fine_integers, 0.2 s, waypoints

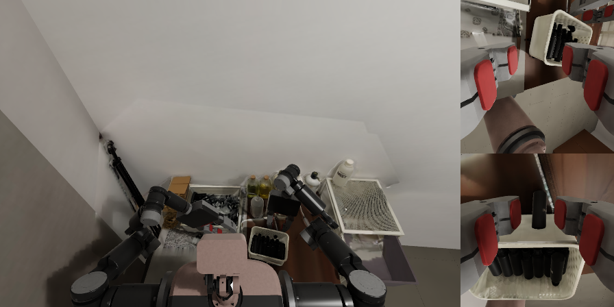R 402 -254 67, -16 6 -98, -30 -95 -1, 49. L 320 8 217, 1 -56 -83, -2 -83 56, 66. Camera -126 -27 1223, 69 2 -73, 0 -100 -2
40247,-25358,6682,-30565,4749,2684,4913,31973,835,21683,25422,-201,200,6610

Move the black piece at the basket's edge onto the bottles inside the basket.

40216,-25379,6399,-30571,4746,2619,4916,31953,834,21681,25441,-212,129,6179
